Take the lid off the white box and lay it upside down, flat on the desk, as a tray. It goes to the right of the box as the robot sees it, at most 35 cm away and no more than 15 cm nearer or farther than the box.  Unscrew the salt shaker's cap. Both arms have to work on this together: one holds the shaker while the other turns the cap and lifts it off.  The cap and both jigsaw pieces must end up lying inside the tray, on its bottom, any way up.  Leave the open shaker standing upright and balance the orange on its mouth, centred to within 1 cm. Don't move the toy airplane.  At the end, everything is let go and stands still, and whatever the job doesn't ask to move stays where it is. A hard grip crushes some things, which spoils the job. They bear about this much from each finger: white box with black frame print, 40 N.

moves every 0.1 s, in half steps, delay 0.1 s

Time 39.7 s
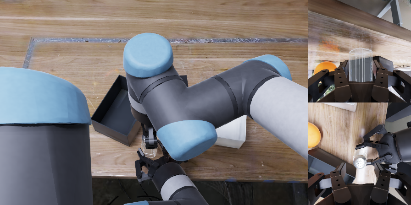C562 R495664317500600500508500400056 L495691316463553576410500457045

R498504496 L494502500
R498502496 L494502500
L494502500
L494500500
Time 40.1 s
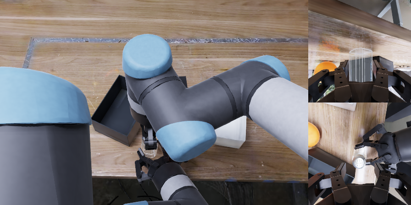C562 R495664316500600500508500400056 L495691316463553576410500457045

L494500500
L494500500
L494500500
L496500500
L496500500
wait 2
R500510504
R498522504
R496538506
R494552506
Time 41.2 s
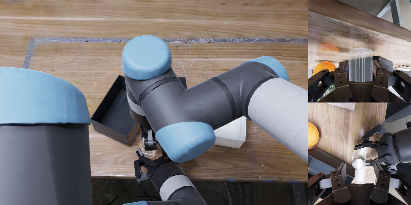C562 R495665316500600500508500400056 L494691316463553576410500457045

R496558504
R496558504
R498550502
R498540500
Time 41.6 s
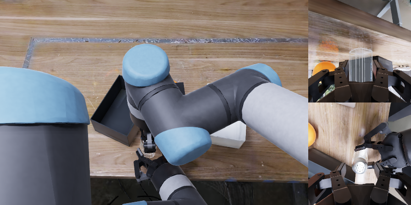C562 R494671317500600500508500400056 L494691316463553576410500456045

R498526500
R498516500
R498510500500498500469
R498506500500498500469
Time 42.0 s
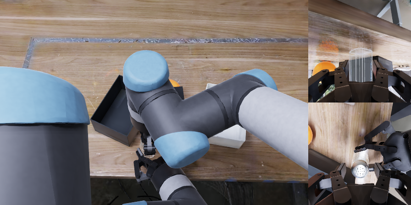C562 R494675317500600500508500400056 L494691316463553576410500456045

R498504500500498500469
hold
R500502500500500500481
R500500498500500500494
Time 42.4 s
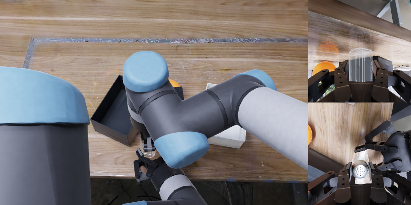C562 R494675317500600500508500400031 L494691316463553576410500456045

R500498498500500500494
R500498498500500500494
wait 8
R500498498500488500490
R500498498500476500490
R500496498500442500490
R500496498500412500490
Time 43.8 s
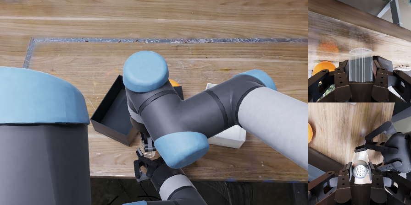C562 R494675317500600500513500401031 L494691316463553576410500456045

R500494498500384500490
R500494498500364500490
R500492498500352500490
R500492498500346500490
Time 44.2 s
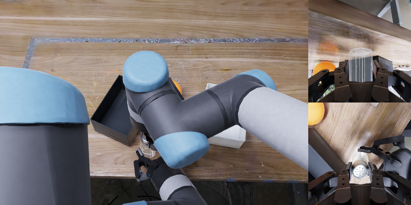C562 R494675317500600500553500415031 L494691316463553576410500457045

R500492498500344500490
R500492498500342500490
R500490498500342500490
R500490498500342500490
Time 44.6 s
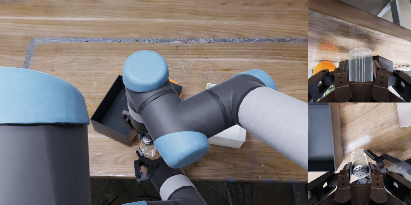C562 R494675317500600500594500465031 L494691316463553577410500457045

R500492498500342500490
R500492498500342500490
R502494498500342500490
R502496496500342498490
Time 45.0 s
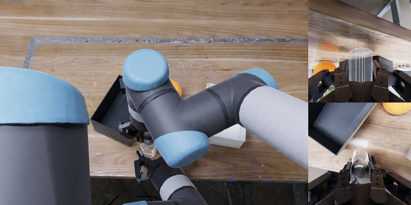C562 R494673317499600501595500530031 L494691316463553576410500457045

R502496496500342498490
R504496498500342498490
R504488498500364498490
R504482498500384498490
